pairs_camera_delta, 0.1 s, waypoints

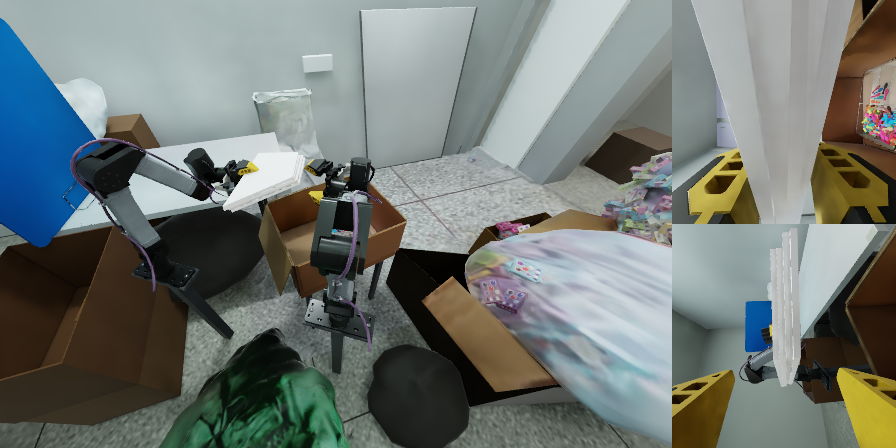R -82 -139 758, -88 -28 38, 8 70 71, 93. L -274 -169 809, 99 2 -12, 7 69 72, 35. Camera 715, 1 -68 -74

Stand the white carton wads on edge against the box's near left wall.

R: position x=+0 y=+0 z=-1 rotation rx=-0.1 ry=+0.4 rz=-0.1 grip=+1 | L: position x=+1 y=-1 z=+3 rotation rx=-0.9 ry=-1.5 rz=-0.6 grip=-16
